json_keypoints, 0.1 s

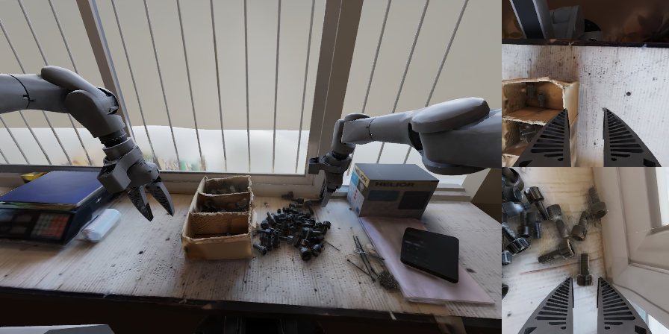R 455 -289 31, 21 2 -98, 95 -24 20, 44. L 247 297 155, 0 -24 -97, 0 97 -24, 62. Base. Camera -238 26 565, 88 -1 -47, -2 -100 -2
{"right": {"points": [429.2, -292.0, 147.9, 424.4, -281.7, 24.2, 485.3, -297.0, 37.2]}, "left": {"points": [246.1, 325.7, 271.7, 246.7, 336.5, 145.3, 246.6, 257.0, 165.1]}, "base": [0.0, 0.0, 0.000]}

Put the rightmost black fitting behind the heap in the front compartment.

{"right": {"points": [430.3, -292.1, 142.4, 425.0, -281.7, 18.5, 487.0, -297.3, 31.8]}, "left": {"points": [245.3, 325.6, 270.6, 245.4, 336.6, 144.1, 245.5, 256.1, 164.3]}, "base": [-0.2, 0.0, 0.000]}
